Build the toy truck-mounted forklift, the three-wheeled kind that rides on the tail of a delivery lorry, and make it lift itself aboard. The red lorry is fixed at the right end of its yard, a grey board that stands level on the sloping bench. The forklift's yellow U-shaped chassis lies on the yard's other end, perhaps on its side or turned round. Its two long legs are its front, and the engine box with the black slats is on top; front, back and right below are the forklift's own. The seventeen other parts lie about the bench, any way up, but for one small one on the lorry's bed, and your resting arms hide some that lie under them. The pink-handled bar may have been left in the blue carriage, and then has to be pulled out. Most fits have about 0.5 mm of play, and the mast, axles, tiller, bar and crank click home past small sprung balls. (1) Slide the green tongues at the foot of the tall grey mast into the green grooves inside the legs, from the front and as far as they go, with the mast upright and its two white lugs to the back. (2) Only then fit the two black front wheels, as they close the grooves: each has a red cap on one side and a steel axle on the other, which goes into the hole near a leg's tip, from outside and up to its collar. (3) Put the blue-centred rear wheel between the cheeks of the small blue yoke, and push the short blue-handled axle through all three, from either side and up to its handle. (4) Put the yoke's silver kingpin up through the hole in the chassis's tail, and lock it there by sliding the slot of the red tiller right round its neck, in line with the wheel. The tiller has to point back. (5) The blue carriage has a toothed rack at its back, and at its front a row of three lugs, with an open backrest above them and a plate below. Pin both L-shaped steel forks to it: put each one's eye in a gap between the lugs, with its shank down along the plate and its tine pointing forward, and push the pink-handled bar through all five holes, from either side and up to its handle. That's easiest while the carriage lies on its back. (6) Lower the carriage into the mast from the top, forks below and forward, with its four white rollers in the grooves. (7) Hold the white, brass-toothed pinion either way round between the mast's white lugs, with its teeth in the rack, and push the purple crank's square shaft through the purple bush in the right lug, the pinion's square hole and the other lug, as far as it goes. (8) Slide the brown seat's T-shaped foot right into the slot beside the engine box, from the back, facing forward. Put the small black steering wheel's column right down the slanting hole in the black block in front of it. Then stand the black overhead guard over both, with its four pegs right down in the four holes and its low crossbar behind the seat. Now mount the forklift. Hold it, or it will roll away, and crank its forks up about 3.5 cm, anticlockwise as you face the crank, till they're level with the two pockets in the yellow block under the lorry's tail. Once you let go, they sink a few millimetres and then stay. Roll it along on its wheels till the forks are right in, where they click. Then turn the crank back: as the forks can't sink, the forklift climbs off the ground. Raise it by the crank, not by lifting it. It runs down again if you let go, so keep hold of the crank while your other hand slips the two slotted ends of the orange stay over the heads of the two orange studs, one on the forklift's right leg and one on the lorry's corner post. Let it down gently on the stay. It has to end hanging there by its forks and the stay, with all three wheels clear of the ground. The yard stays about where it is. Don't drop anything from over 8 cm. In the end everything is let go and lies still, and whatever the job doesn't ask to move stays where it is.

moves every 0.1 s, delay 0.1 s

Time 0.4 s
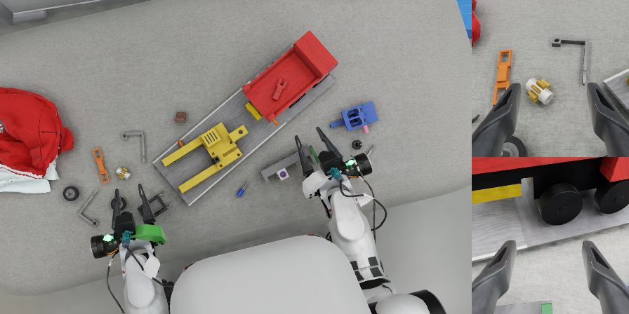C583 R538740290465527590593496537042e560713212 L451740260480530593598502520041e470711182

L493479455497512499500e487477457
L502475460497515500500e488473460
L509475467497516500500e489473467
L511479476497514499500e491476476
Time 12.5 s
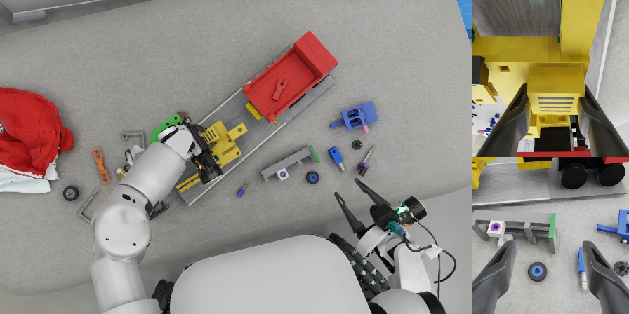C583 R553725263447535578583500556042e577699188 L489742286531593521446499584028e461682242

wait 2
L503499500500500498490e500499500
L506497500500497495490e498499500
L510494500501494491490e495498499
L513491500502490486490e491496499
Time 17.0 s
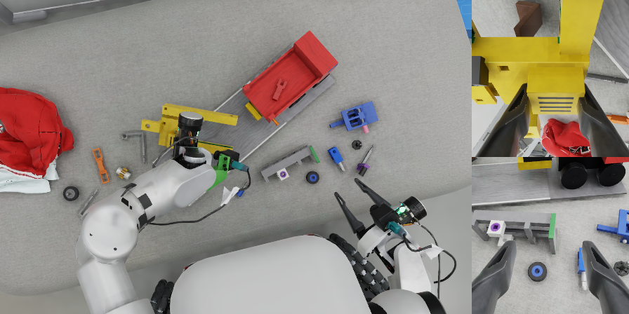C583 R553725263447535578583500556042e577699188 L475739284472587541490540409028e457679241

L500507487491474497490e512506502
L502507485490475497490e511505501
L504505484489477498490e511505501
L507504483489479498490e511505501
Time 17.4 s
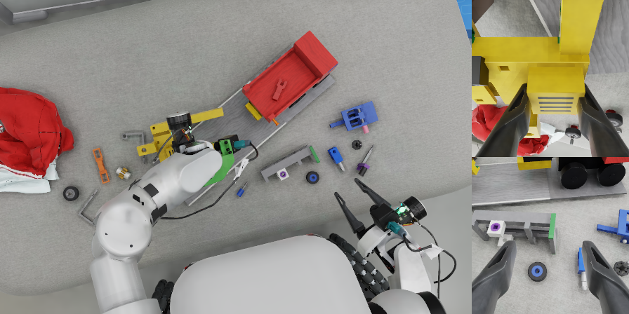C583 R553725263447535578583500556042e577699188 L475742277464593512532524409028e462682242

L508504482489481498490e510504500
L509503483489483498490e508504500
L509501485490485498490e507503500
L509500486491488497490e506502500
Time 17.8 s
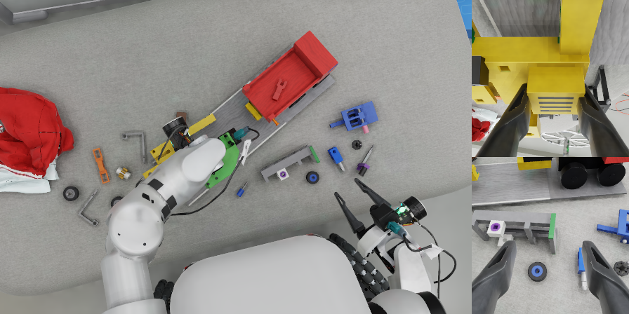C583 R553725263447535578583500556042e577699188 L478743270467594487556509418028e466683242

L508500489493491498490e504502500
L506500492495493499490e504502500
L504501495497496499490e503501500
L502501498e501500500
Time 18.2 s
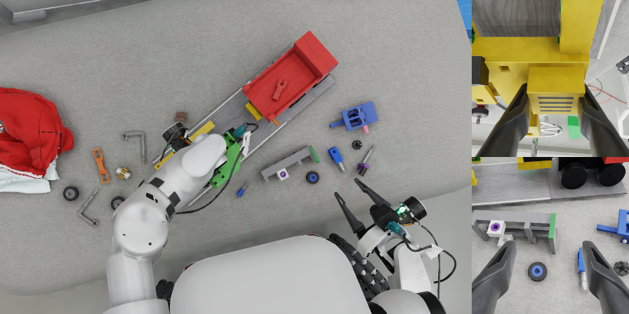C583 R553725263447535578583500556042e577699188 L480743267471593477565501424028e467684242

L501500500
hold
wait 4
L500501500
L500503500
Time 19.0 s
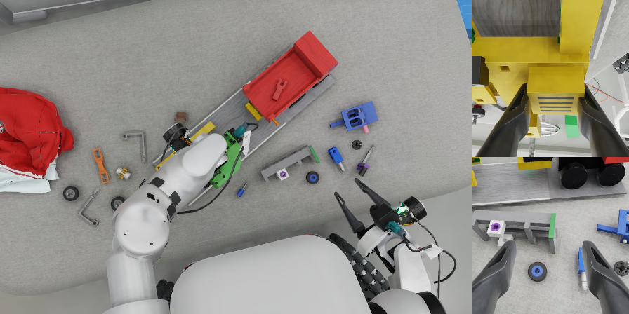C583 R553725263447535578583500556042e577699188 L481743266471593476565501424028e468684242

L500504499
L500504499
L500504499
L500504499e505497502
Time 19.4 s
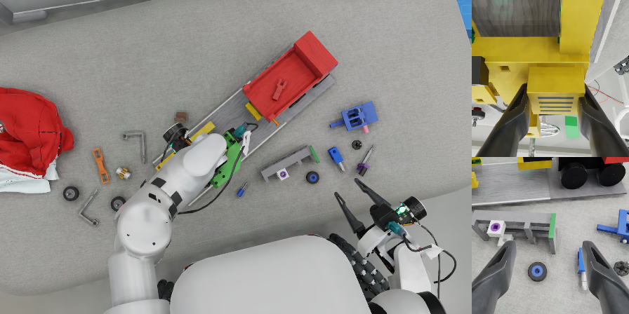C583 R553725263447535578583500556042e577699188 L481744267471593477565501424028e468684242

L500504499e505496502
L499502502
L500503500
L500503499
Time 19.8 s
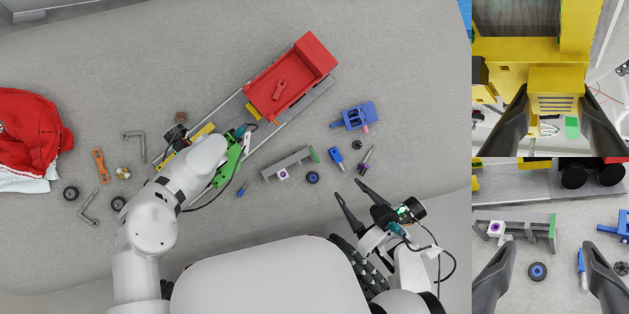C583 R553725263447535578583500556042e577699188 L481745267471593477565501424028e470684243

L500503499
L500503499
L500503499
L500503499
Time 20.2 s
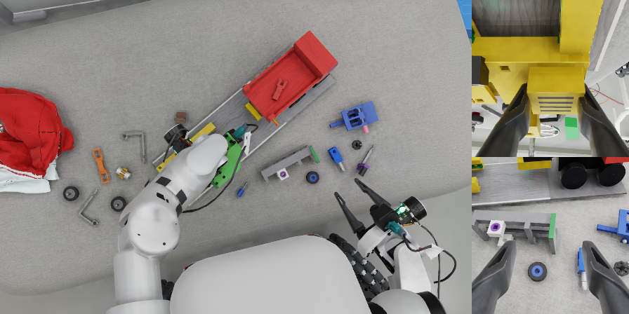C583 R553725263447535578583500556042e577699188 L481746266471593476565501424028e470684242

L500503499
L500503499
L500503499
L500503499
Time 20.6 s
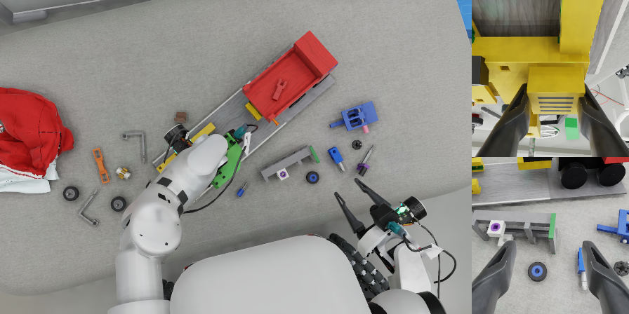C583 R553725263447535578583500556042e577699188 L481747266471593476565501424028e471685242

L500503499
L500502499
Le503497501
Le503497502
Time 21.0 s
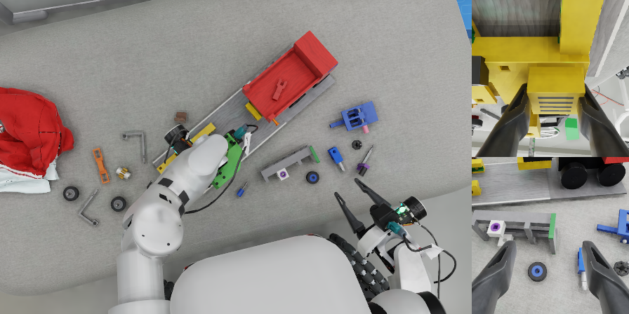C583 R553725263447535578583500556042e577699188 L481747266471593476565501424028e472685242

L500500500
L500500500
hold
hold
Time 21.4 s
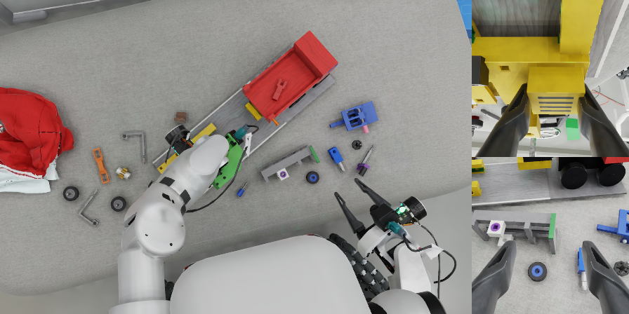C583 R553725263447535578583500556042e577699188 L481747266471593476565501424028e472685242

hold
L500500501500500500514
L500500500500500500511
L500500500500500500508
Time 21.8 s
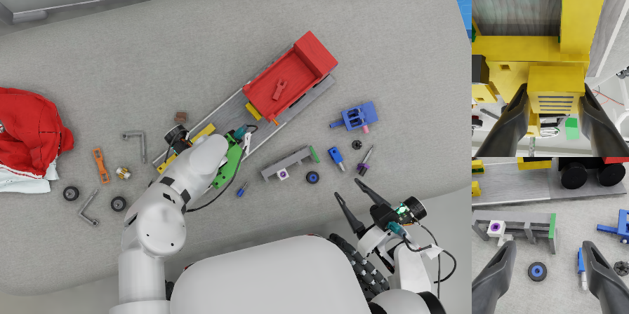C583 R553725263447535578583500556042e577699188 L481748266471593476565501424033e472685242

hold
hold
hold
L501496501
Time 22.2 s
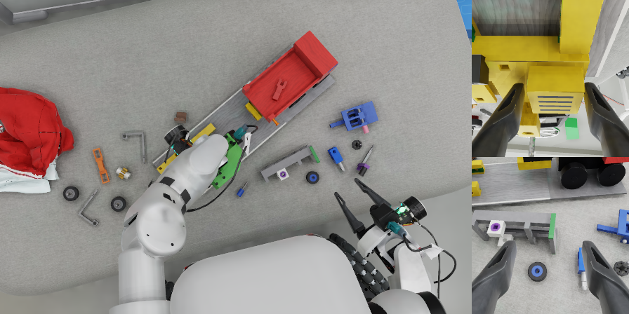C583 R553725263447535578583500556042e577699188 L481748266471593476565501424038e472684243

L502493502
L504487503
L505482504
L503489503
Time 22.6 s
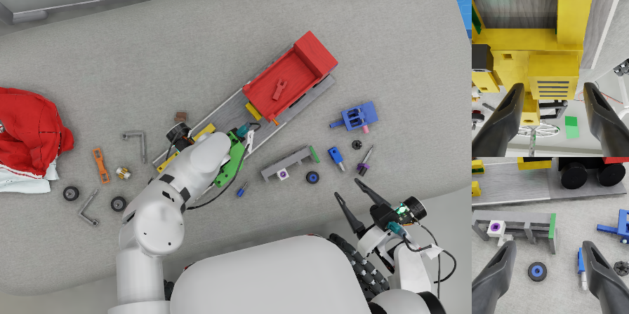C583 R553725263447535578583500556042e577699188 L482744267471593476565501424038e472682243

L500497501
hold
hold
hold
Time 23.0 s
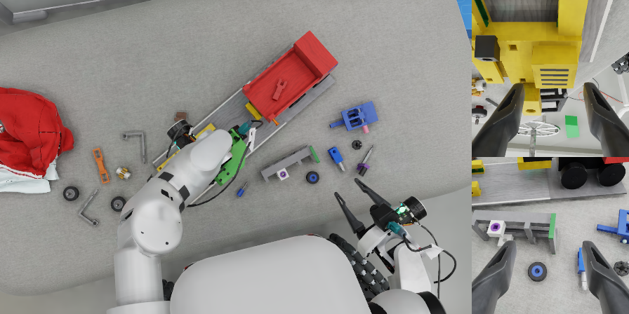C583 R553725263447535578583500556042e577699188 L483742268471593476565501424038e469680244

L491498501e493497501
L470492503e477490501
L456487503e466484499
L464489501e472486498
L484495500e488493499
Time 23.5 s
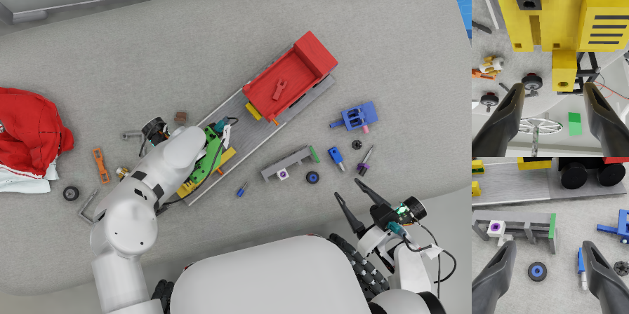C583 R553725263447535578583500556042e577699188 L471738268471593476565501424038e463677244

L497499500
hold
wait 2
R497499502501498501500e501501503
R487496505502494503500e505504509
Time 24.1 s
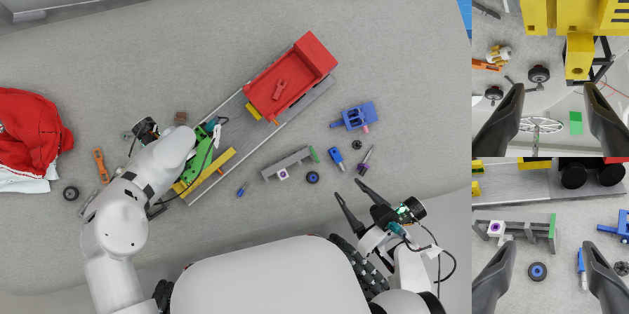C583 R553725263447534577582500557042e578699189 L468738268471593476565501424038e460675244

R474492508503487506500e510506518
R464488509503481508500e514508528
R459485507503476508500e516507536
R458484503503472506500e518504542
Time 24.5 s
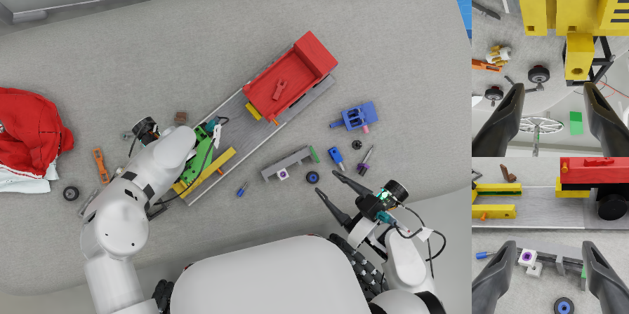C583 R541721266428525565568506573041e582701197 L468738268471593476565501424038e460675244

R461486499502470504500e518499547
R468490495501470500500e518492550
R478494493500472495500e518485549
R490498494498475491500e517478546
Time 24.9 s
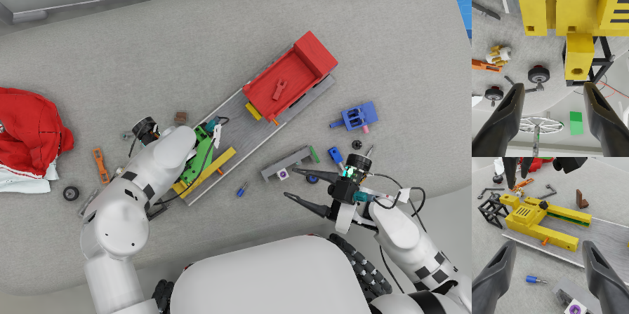C583 R525716265407521529531507595042e589700216 L468738268471593476565501424038e460675244

R502502497497479487500e515472541
R513504502497485485500e514468534
R521503506497490484500e512466526
R525501509497494485500e510466519
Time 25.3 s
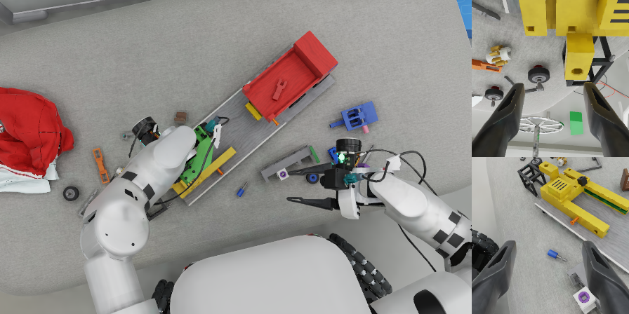C583 R527717263408539501505510599042e595689232 L468738268471593476565501424038e460675244

R527500511498498486500e509469512
R525498511498501489500e507474506
R520498508499502492500e505481503
R512499505500502495500e503488501
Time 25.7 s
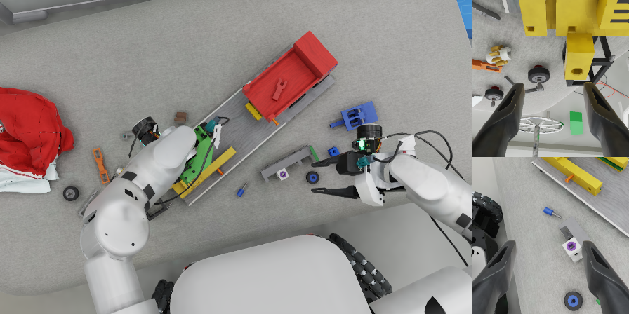C583 R537717267416554496504514599041e599677237 L468738268471593476565501424038e460675244

R505499502e501495500
R501499501
hold
hold
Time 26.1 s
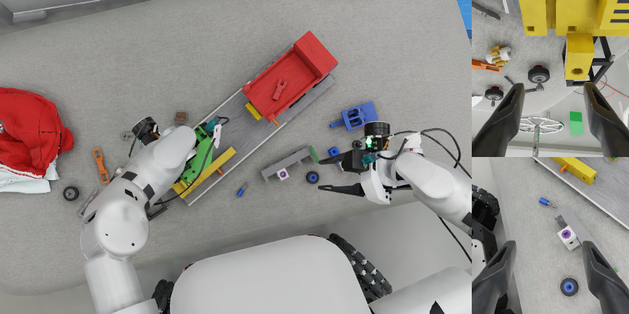C583 R539717268418557497506514599042e599675237 L468738268471593476565501424038e460675244

hold
R500502500500500499500e499501501
R497507500499499497500e497505503
R492514499499497494500e494510507
R488519498499496492500e490513511
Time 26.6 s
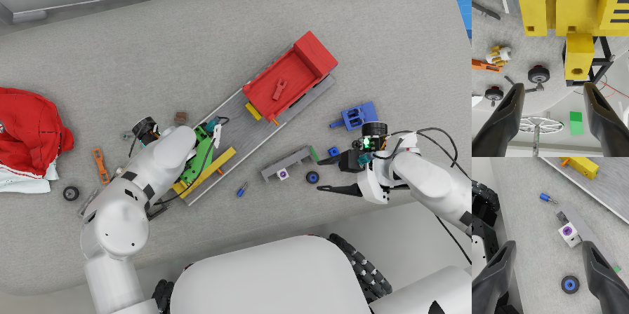C583 R538720267421561495505514599042e597677239 L468738268471593476565501424038e460675244

R485522497499494489500e486514514
R483525496499491486500e482515518
R481526495500489483500e478514521
R481524495503487480500e474511523
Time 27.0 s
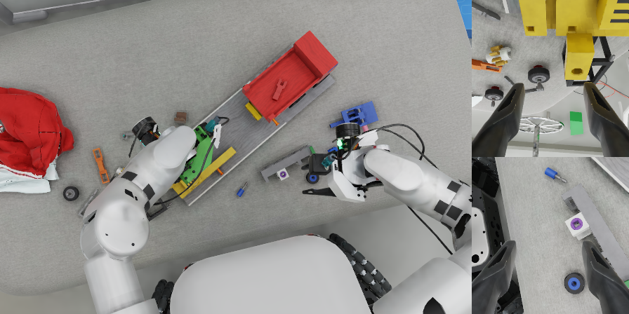C583 R532729266434574487498516599042e592682244 L468738268471593476565501424038e460675244

R483522496505484477500e470507524
R487519500508483475500e467503525
R492514504511483474500e466498523
R497508509514483473500e466494521
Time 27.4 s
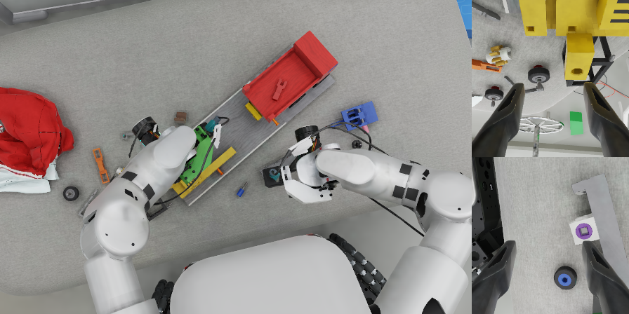C583 R527739264469594483480511597042e579684254 L468738268471593476565501424038e460675244

R500503514516484473500e467491519
R501498518517486475500e469489516
R503493519517488478500e473488512
R503491518515491482500e478488509
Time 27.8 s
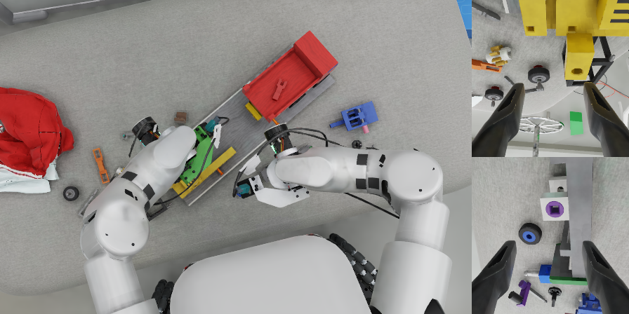C583 R528740270510599503462501592042e567681261 L468738268471593476565501424038e460675244

R502492515512494487500e483491506
R501494509507496492500e490495503
R500497504503498497500e496498501
hold
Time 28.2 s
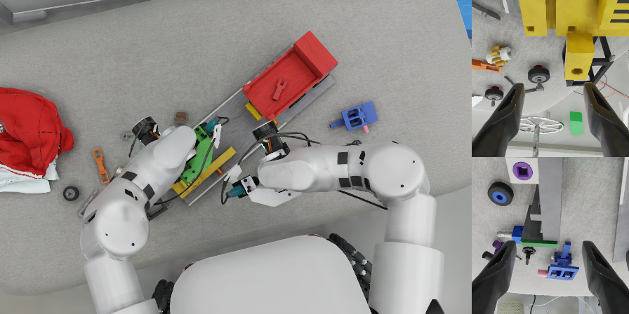C583 R529737275525595518454495589042e561678264 L468738268471593476565501424038e460675244

hold
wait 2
R499504500e500506498
R498512501e501519493
R500519499e502528489
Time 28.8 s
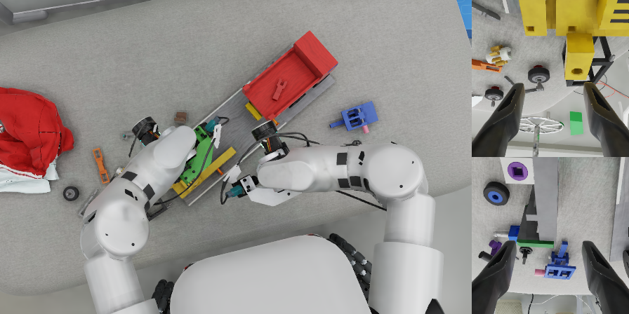C583 R528738276525595520453494588042e561679263 L468738268471593476565501424038e460675244

R502518497e503523489
R502509497e501510495
R501502499
hold
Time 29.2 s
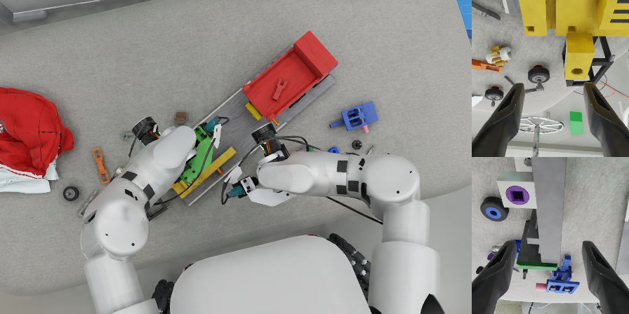C583 R529743275526595519454495588041e561687260 L468738268471593476565501424038e460675244

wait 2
R500501500502500501490
R501502501503500502490
R502503500504500503495
R502502500503500502500e500492504
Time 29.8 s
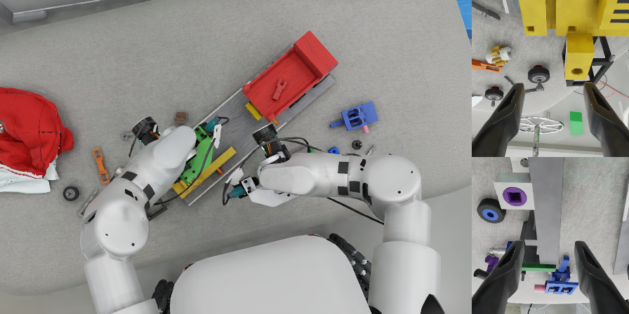C583 R529744276524595522454491588032e562686260 L468738268471593476565501424038e460675244

R501502499e497490505
R500501503
R500503501
R500503501
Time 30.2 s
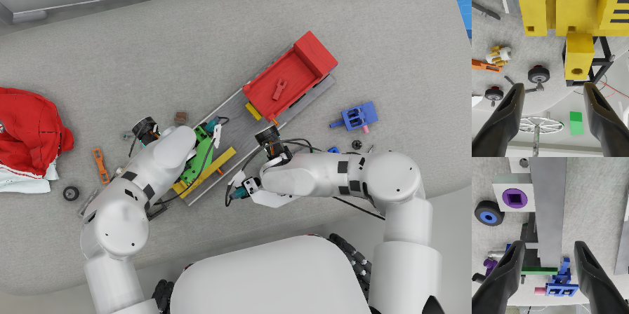C583 R530745276523595523454489588032e562685261 L468738268471593476565501424038e460675244

R500503501
R500503500501499501500
R500503500e497495503
R501504500e496495503
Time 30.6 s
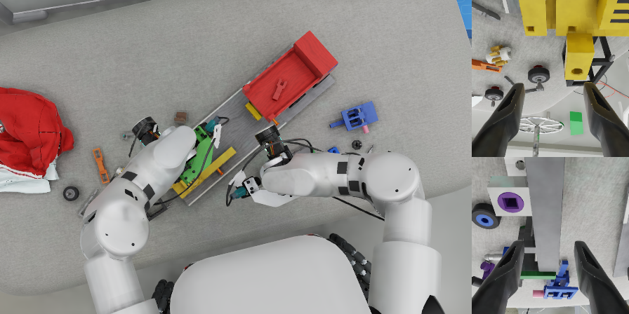C583 R530746276522595523454489588032e562685261 L468738268471593476565501424038e460675244

R500502503
R500502502
R500503501
R500503500501500500500
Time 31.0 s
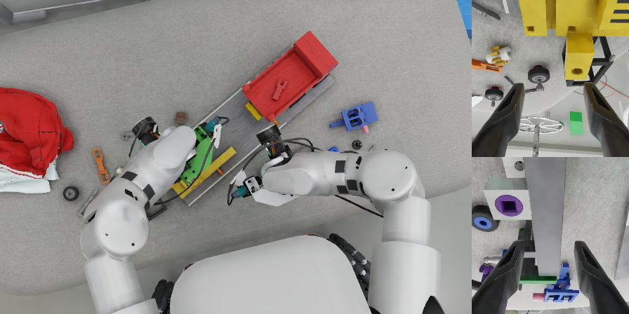C583 R530747276522595524454488588032e561684261 L468738268471593476565501424038e460675244

R500503500
R500503501
R500504500
R500503500
